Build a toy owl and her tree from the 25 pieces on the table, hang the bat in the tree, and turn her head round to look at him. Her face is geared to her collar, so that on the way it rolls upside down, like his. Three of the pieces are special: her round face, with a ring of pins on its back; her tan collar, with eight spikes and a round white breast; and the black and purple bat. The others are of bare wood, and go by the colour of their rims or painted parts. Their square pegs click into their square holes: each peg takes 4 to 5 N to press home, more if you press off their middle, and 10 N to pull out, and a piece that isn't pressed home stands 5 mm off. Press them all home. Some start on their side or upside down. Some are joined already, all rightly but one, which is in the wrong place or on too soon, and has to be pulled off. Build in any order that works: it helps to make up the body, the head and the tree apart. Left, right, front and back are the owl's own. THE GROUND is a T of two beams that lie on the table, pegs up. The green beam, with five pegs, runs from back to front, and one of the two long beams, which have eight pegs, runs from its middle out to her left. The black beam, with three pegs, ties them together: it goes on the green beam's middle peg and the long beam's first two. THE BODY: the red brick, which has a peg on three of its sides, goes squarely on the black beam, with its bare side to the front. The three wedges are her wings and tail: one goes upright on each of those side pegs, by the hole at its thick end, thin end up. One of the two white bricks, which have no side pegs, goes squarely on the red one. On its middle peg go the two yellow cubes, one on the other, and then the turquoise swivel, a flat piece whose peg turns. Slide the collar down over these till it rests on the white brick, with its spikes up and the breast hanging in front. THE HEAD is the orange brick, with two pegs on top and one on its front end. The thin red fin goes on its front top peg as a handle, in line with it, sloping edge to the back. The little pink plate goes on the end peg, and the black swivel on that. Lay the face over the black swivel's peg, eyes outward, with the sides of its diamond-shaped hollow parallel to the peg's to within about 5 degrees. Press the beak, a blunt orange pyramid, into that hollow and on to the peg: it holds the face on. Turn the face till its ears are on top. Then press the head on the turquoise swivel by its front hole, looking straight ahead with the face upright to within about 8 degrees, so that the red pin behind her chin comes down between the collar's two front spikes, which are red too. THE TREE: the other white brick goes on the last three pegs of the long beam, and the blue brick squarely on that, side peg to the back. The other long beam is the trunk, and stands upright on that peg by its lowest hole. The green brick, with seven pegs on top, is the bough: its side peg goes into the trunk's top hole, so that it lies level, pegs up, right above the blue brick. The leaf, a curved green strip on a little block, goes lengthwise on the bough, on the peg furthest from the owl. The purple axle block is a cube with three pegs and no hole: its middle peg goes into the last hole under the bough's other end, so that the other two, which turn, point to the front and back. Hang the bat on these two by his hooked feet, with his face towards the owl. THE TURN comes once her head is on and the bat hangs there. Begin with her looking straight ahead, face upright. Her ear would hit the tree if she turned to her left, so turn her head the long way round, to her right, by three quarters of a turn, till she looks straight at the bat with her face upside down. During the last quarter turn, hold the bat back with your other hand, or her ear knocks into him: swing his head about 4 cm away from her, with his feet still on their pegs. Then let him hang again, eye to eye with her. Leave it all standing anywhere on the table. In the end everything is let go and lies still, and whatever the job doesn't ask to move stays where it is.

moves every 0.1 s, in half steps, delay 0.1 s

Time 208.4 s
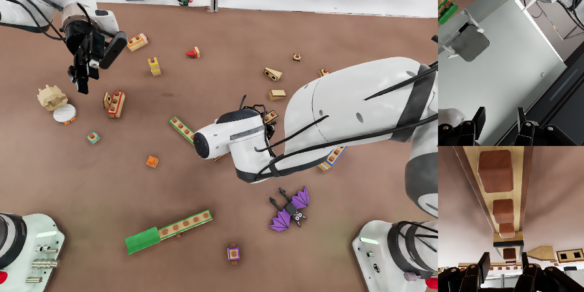C568 R548688356566555551442495581046e571558283 L427612335532491406569434530046e365555318

R479486483
R468478474
R453468464
R440460458
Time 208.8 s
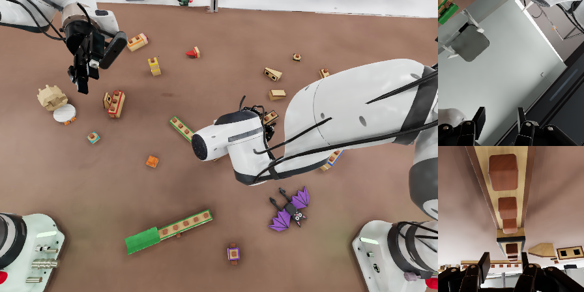C568 R547686354566555551442494581046e571557281 L427612335532491406569434530046e365555318

R437456459498504504500
R441454461499508506500
R457454469503520517500
R473454474507532528500
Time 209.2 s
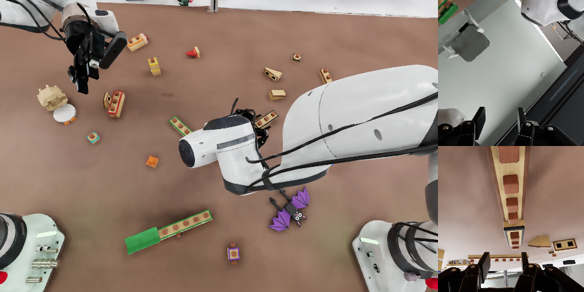C568 R540679347566556550444492583046e572554277 L427612335532491406569434530046e365555318

R491458481514548540500
R507460486519560549500
R516470490524570553507
R521480492525574556507
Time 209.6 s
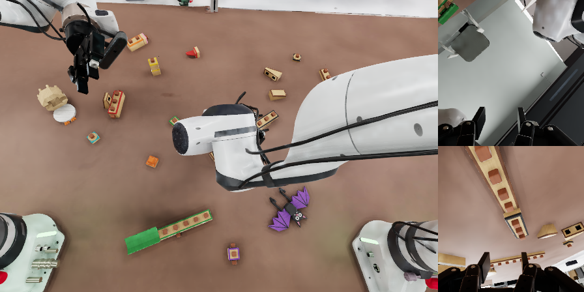C568 R538672343566564540468476592046e576550276 L427612335532491406569434530046e365555318

R518494495525578556507
R514500493525580554500
R509504495526582552500
R504504497527584550500
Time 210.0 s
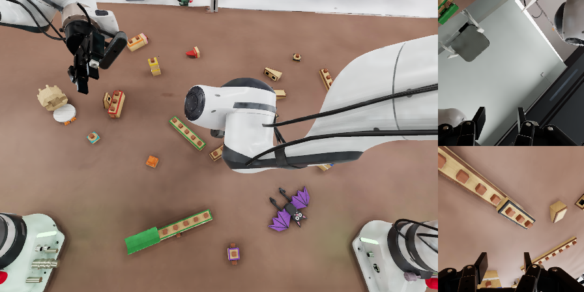C568 R542669341560576524514460591053e584544275 L427612335532491406569434530046e365555318

R500504500528586549500
R498502504527588546500
R496502509526592543500
R496500514527594541500
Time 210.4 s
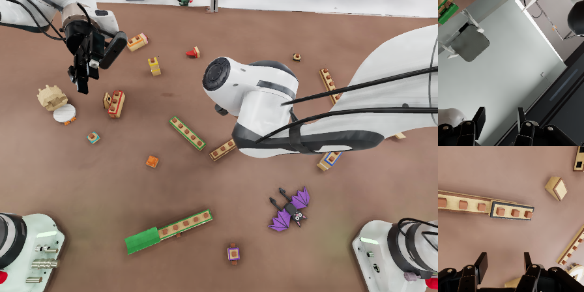C568 R543669340549586511560457567053e589540275 L427612335532491406569434530046e365555318

R493500519525596541500
R494500522524596538500
R496498527524598538500
R496498531522600537500
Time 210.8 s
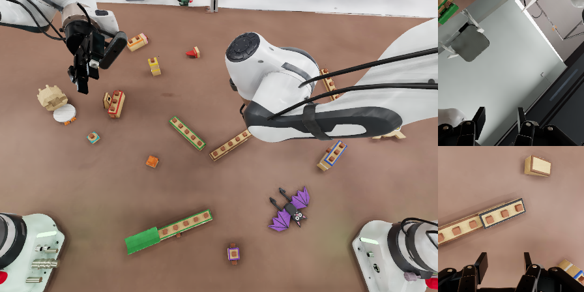C568 R544669342535594502591465523053e594538275 L427612335532491406569434530046e365555318

R498500537521602534500
R501502540520602534500
R505512546518602533500
R506522549518604533500
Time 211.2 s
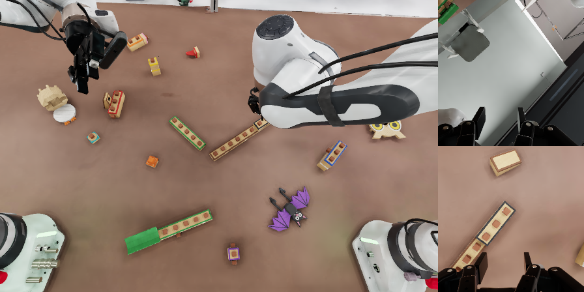C568 R544669346519598498593481469053e598536275 L427612335532491406569434530046e365555318

R508536548516594527500
R509546546513586524500
R504550537509562518500e494514531
R500552533507544514500e487518536
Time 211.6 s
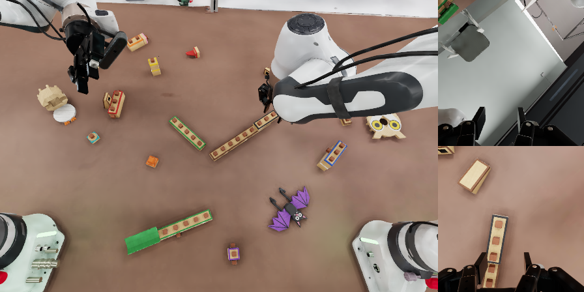C568 R547674351505600499570496428053e600536276 L427612335532491406569434530046e365555318

R493548528505526509500
R486542524504514506500
R483532521503506504500
R480524519
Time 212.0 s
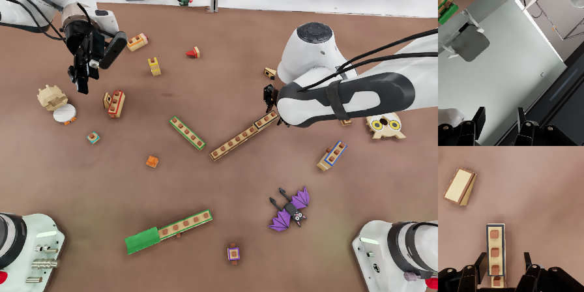C568 R549679352502600501559499419053e600537278 L427612335532491406569434530046e365555318

R482516520
R482512520
R483510523
R483510523
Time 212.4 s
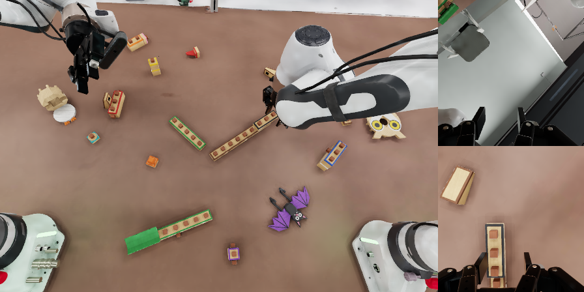C568 R549680352502600501558500419053e599537279 L427612335532491406569434530046e365555318

R486510520
R488510516
R491508514
R494504508
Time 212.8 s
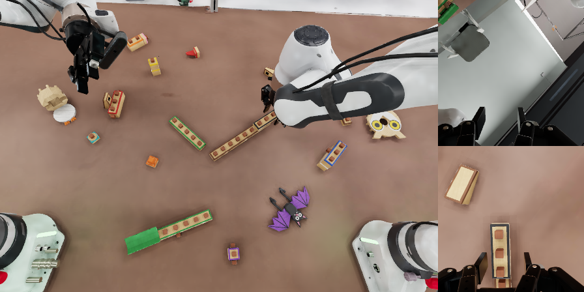C568 R547681354501600502558501418053e598538280 L427612335532491406569434530046e365555318

R496500503
hold
R502494496
R504496495
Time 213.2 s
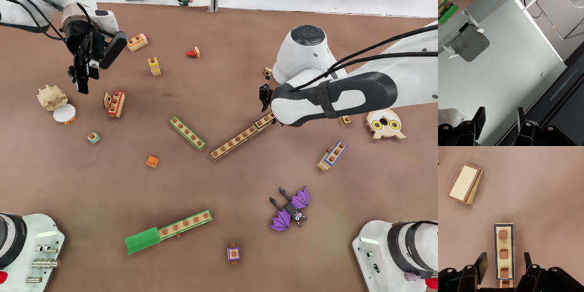C568 R546682355501600502558501418053e597539281 L427612335532491406569434530046e365555318

R504496495
R504496495
R504496495
R504496495
R504496495
R504496495
R504496495
R504496495
R504496495
R504496495
R504498497
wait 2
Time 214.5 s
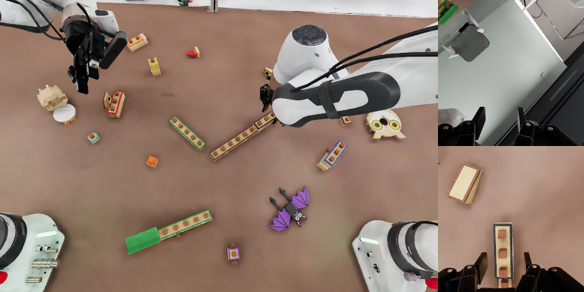C568 R547682355500600502558501419053e598539281 L427612335532491406569434530046e365555318

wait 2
R496502503
R493504506497500501500
R491508509
R490514513
R490522513
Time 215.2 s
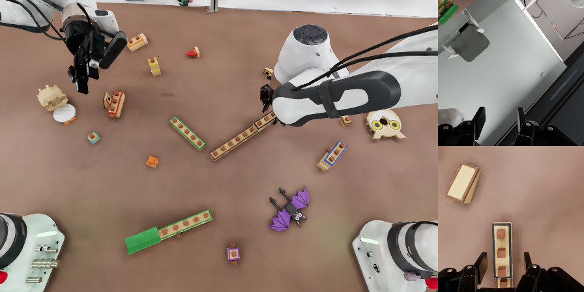C568 R547682354500600501558501419053e598539281 L427612335532491406569434530046e365555318

R490530513
R490548513
R489562515
R485570517
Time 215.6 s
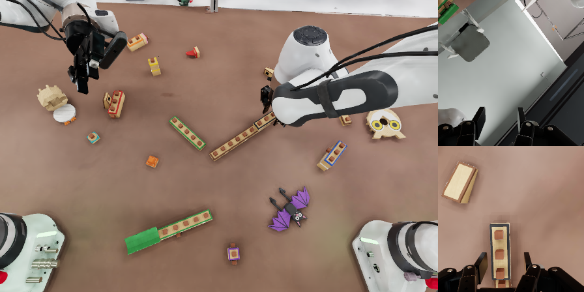C568 R547683354500600500558500419053e597539282 L427612335532491406569434530046e365555318

R484572519
R483564518
R482554520
R485548513
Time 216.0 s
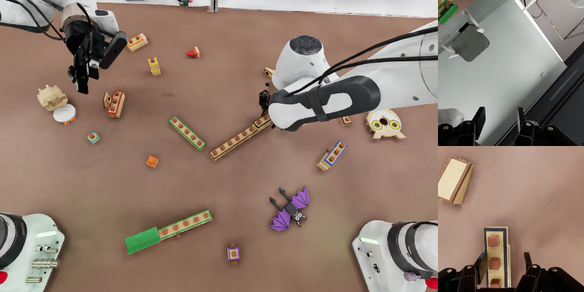C568 R547689355500600500558500419053e594542285 L427612335532491406569434530046e365555318

R489550510
R490550506
R492548503
R495548502
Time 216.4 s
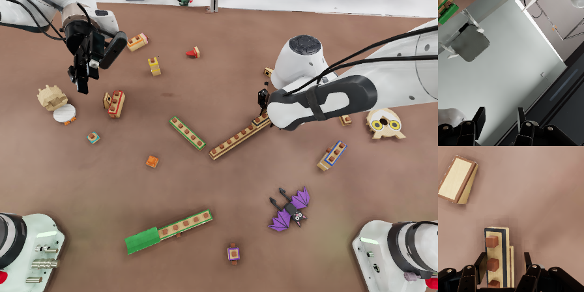C568 R546690356499600501558502419053e594542285 L427612335532491406569434530046e365555318

R496546500
R496546500
R496546500
R496546498
R496546498
R496546498
R496546498
R496546498495500496460
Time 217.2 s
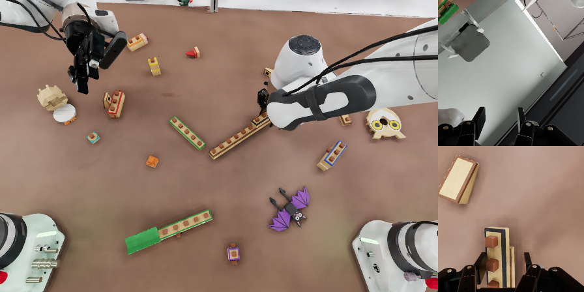C568 R546690356499600502558502419053e593543285 L427612335532491406569434530046e365555318

R496546498495500496460
R496546498495500496460
R503552488494500495465
R504556486494500495473
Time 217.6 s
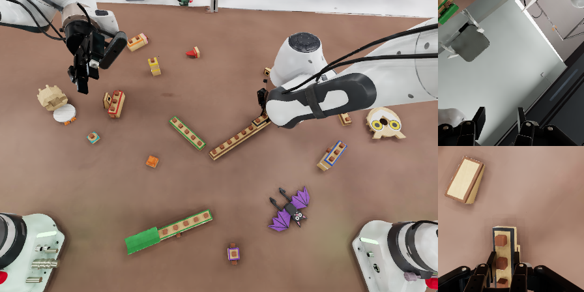C568 R545689358498600502558503419027e593543285 L427612335532491406569434530046e365555318

R504556486494500495473
R504556486494500495473
R504556486494500495490
R504556486494500495490
R504556486494500495490
R504556486494500495490
R504556486494500495490
R504556486494500495490
R504556486494500495490
R504556486494500495490
R504556486494500495490
R504556486494500495490
R504556486494500495490
R504556486494500495490
R504556486494500495527
R504556486494500495527
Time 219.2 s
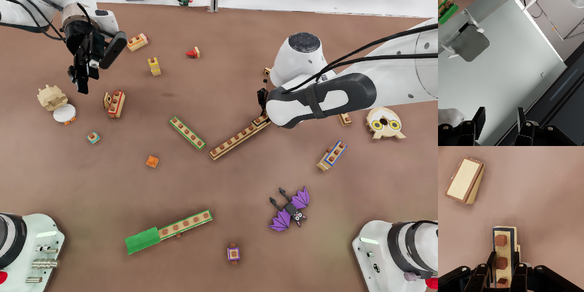C568 R545689358498600502558503419027e593543285 L427612335532491406569434530046e365555318

R504556486494500495527
R503554488495500496519
R502548492495500496505
R502542492
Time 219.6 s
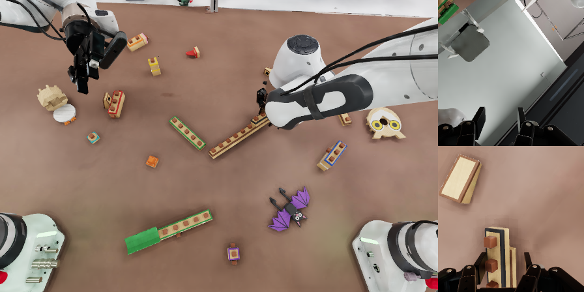C568 R545691357499600502558502419053e593544286 L427612335532491406569434530046e365555318

R503540488
R502528492
R494504508
R489490515
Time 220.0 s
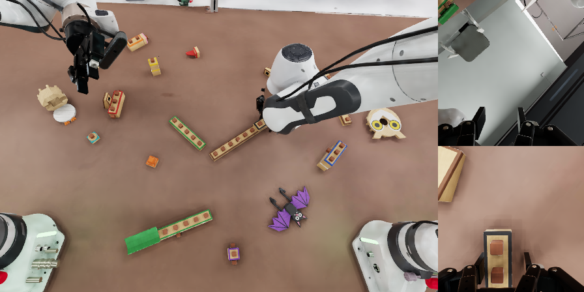C568 R547697354502600498558498419053e590546288 L427612335532491406569434530046e365555318

R489490515
R489490515
R489484515
R489478515
R490462513
R490446513
R491422514
R492400512
R495392511
R498392510
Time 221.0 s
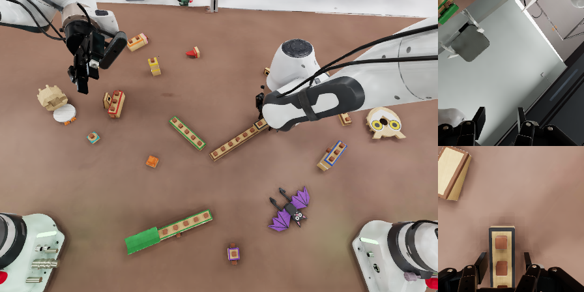C568 R545693355501600498558497419053e592545287 L427612335532491406569434530046e365555318

R502416510
R505438509
R507462508
R509478509
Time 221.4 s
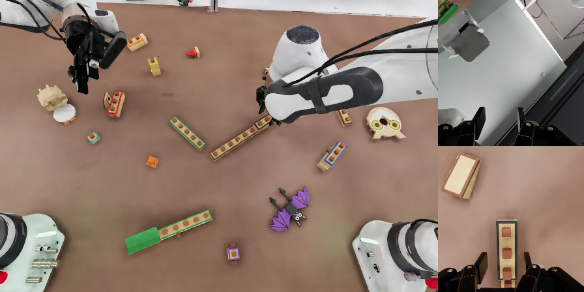C568 R544686355500600497558498419053e595541284 L427612335532491406569434530046e365555318

R509480509
R509482509505500498500
R506480510507500499500
R506478511507500499500
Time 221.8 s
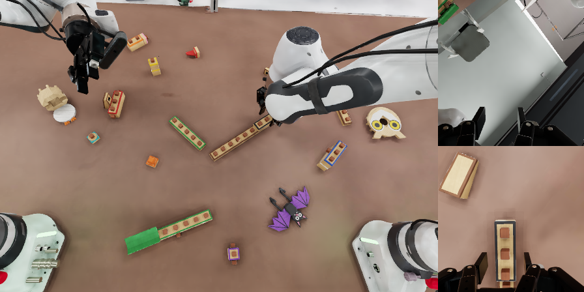C568 R545686355500600497558497419053e595541284 L427612335532491406569434530046e365555318

R505476513507500499500
R504474515507500499500
R504474515507500499500
R503474512507500499500
R500476509
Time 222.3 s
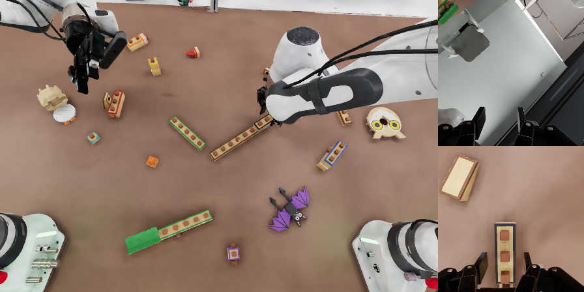C568 R546686355501600498559498419053e595541284 L427612335532491406569434530046e365555318

R497480501
R497488496
R501496494
R505502494
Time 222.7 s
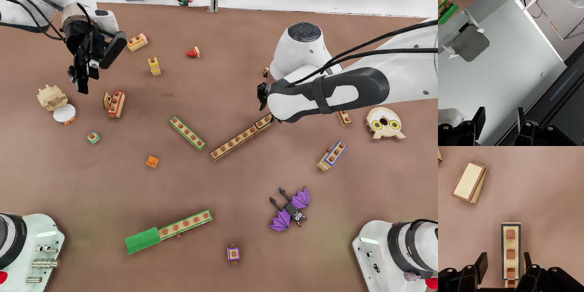C568 R545683357500600500558500419053e596540283 L427612335532491406569434530046e365555318

R507504494
R506504496
hold
hold
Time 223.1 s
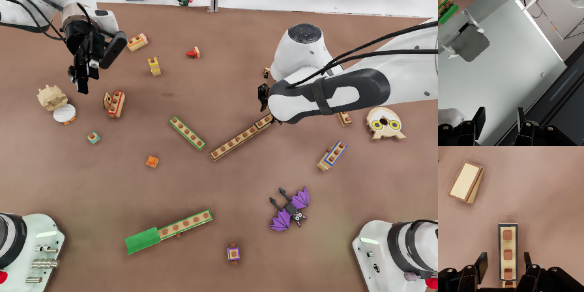C568 R546683356501600500558500419053e596540283 L427612335532491406569434530046e365555318

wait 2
R498512499499502502500
R499528497
R499542497
R497554501
R494562504
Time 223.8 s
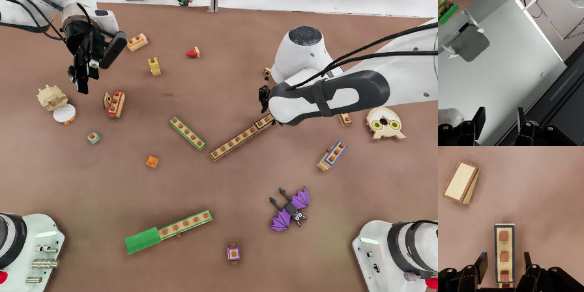C568 R547685355501600500558499419053e595541283 L427612335532491406569434530046e365555318

R489564504
R487558505
R486552507498504504500
R485540508497504505500
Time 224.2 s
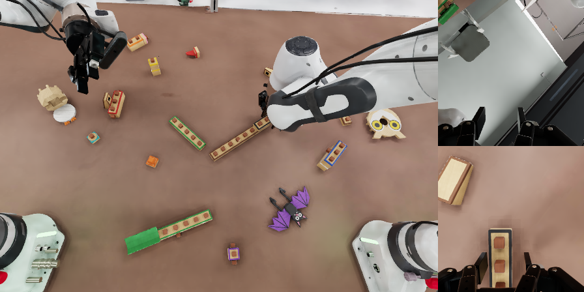C568 R548691355502600500558499419053e593543285 L427612335532491406569434530046e365555318

R482530509499504506500
R481524511499504506500
R481520511499502506500
R482518509497502505500
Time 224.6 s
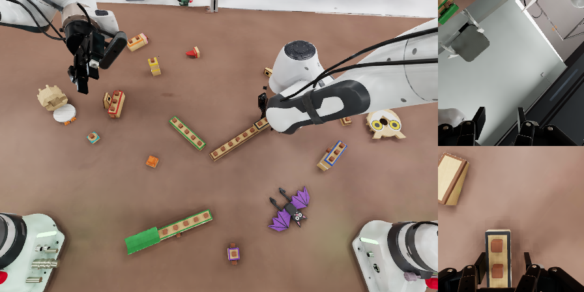C568 R548693354502600500558499418053e592544286 L427612335532491406569434530046e365555318

R482518509497502505500
R482518509497502505500
R486518511
R491514509
